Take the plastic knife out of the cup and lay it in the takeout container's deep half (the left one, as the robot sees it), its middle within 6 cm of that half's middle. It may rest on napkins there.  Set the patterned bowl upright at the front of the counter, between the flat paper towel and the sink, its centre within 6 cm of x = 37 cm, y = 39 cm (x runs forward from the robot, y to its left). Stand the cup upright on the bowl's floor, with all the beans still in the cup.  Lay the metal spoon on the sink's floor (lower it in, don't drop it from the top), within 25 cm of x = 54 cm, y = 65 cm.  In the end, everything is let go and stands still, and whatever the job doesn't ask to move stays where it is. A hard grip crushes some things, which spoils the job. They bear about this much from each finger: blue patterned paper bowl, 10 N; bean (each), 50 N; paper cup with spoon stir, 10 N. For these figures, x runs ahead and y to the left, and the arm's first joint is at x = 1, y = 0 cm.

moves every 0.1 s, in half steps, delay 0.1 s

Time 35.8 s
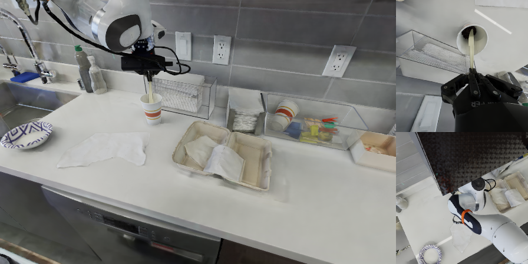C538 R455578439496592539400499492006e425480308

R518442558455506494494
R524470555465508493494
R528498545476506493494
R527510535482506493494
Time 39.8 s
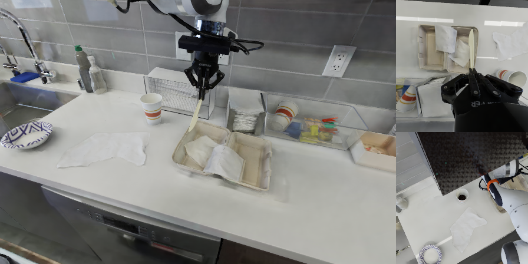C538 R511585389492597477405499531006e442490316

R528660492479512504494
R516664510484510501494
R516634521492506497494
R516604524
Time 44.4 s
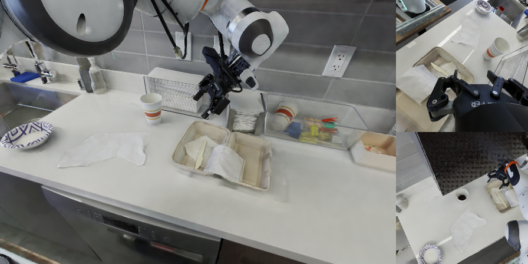C538 R501591396433575500479481596088e460506319

R425496527487580538500
R422492524487582538500
R418490522487582538500
R417492518486584537500
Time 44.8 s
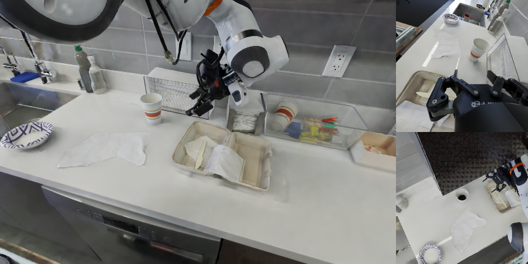C538 R492591402425561526522486597088e458500315

R414498518486578534500
R412506517487574533500
R407518525490550521500
R402532532491530511500
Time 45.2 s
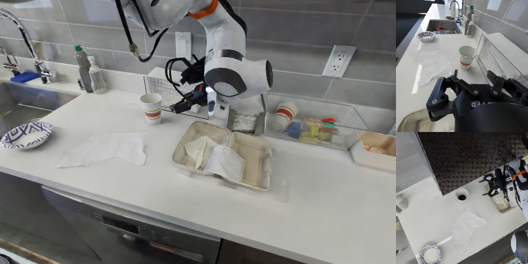C538 R481592408429549551557497582088e452491311

R418532531493514504500
R439528527494506500500
R467520515
R487512507
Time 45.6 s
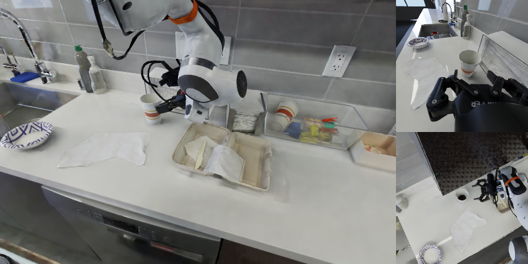C538 R470596413431549553561500580088e447489311

R499506501
hold
hold
hold
hold
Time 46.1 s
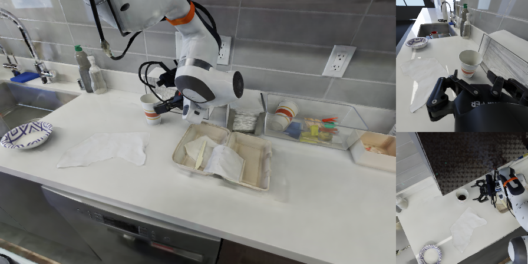C538 R470597413431549553561500579088e447489311

hold
hold
hold
hold
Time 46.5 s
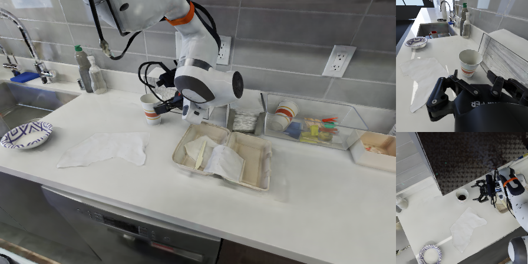C538 R470597413432550553562500579088e447489311

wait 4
R490508507
R480516517
R459532532
R443544545
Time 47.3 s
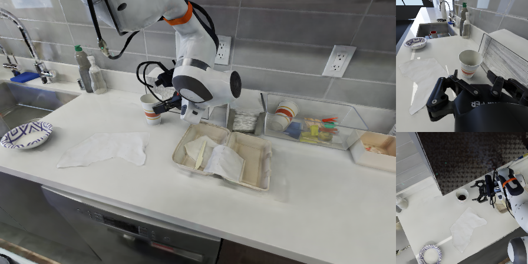C538 R466598415432550554562501578088e446489312

R438550551
R441554551
R456548541
R470540532
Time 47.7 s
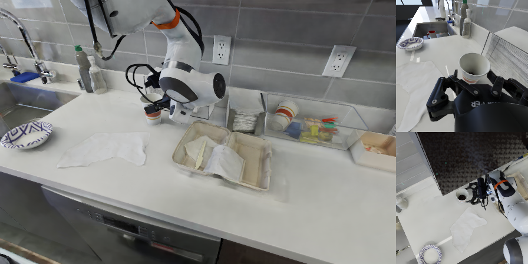C538 R457604421432551553563502578088e444490315

R487530524
R494522520
R501516516
R504514516
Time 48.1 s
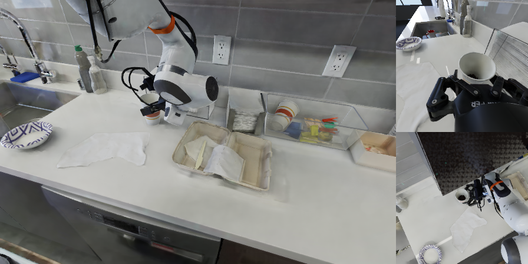C538 R455605422432551553563503578088e444491317

R504512516
R503512514
R503512514
R503512514
R503510514
R504508513
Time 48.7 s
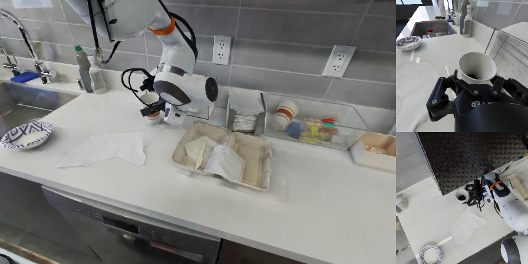C538 R455606423432550553562501578088e444492317

R506504508
R506500503
R506498500
R503496497
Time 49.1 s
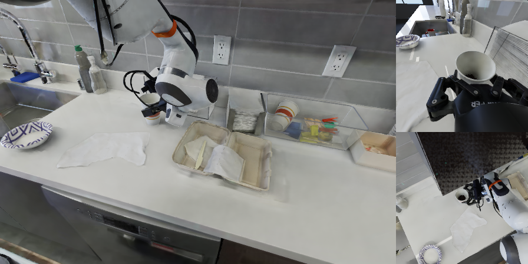C538 R456608424432550553562500579088e445493318

R500496497
R497496497
R496496496
R496496496
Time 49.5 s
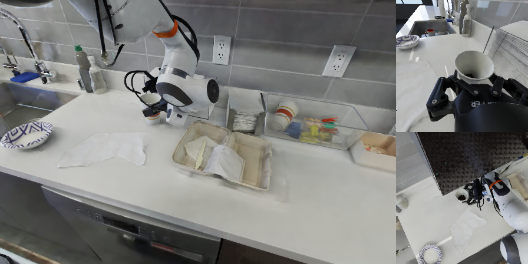C538 R456607424432550554562500579088e445493318

R496496496
R499496496
R499496496
R496496493499500501492
R493494490499500501492
R493492490499500501494
R493488490
R493480490
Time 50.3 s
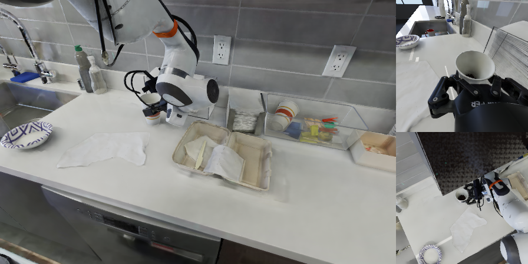C538 R456607424432550554562500579080e445493318

R493474490
R493464490
R493458487
R493450487
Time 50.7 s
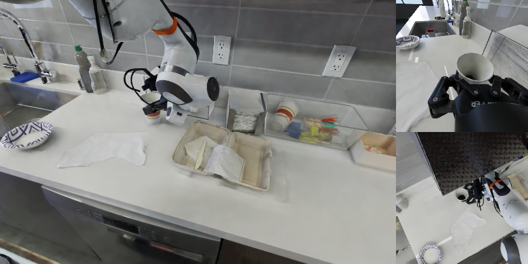C538 R456604425432549554562499579080e445492317

R493446484
R492448483
R492454480
R493466479
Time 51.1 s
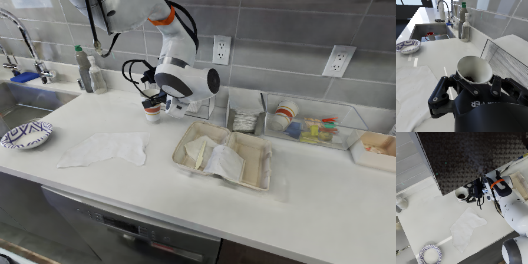C538 R456597426432549555562498578080e443490315

R493476479
R493486479494498503500
R493492479494498503500
R493496479493498501500
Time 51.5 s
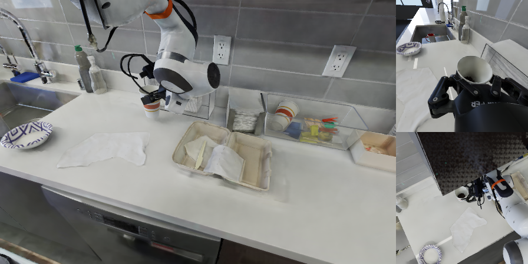C538 R456595426432548555562498578080e442488314

R493496482494498500500
R493494482
R494494483
R494494486
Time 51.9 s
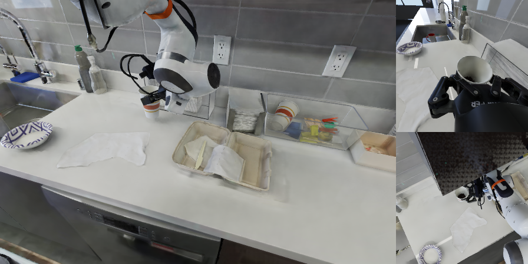C538 R456595425432549554562499579080e442488313

R496494490
R499496493
hold
hold
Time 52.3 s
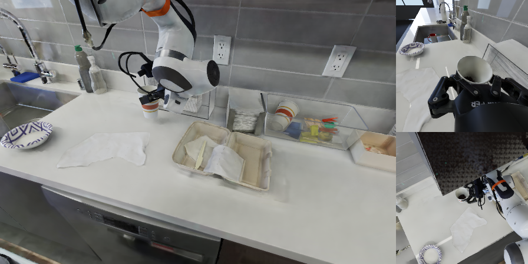C538 R455594423432550553562500579080e441487312

hold
R500504503
R500502503
R500502503
R500502503
R500502503
R500502503
R500502503
R490502501
R482502499500496500500
R456498490500492500500
R435496480500486500500
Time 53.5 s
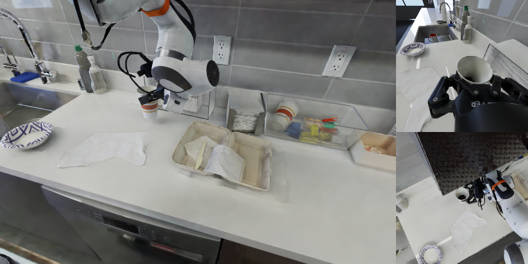C538 R453594423431549552561501580080e441486312

R400492467500480500500
R373486457501474499500
R346480445503470497500
R330476437504466496500
